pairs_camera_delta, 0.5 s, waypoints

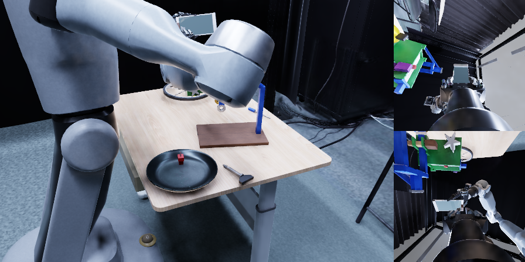R -60 -325 1085, -8 -58 81, -99 12 -2, 21. L -5 -344 1113, 72 0 -69, -10 -99 -10, 66. Camera 628, -1 -87 -49

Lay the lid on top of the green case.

R: position x=-1 y=-7 z=+10 rotation rx=+0.0 ry=+0.0 rz=+0.1 grip=+1 | L: position x=+0 y=+0 z=+0 grip=-14
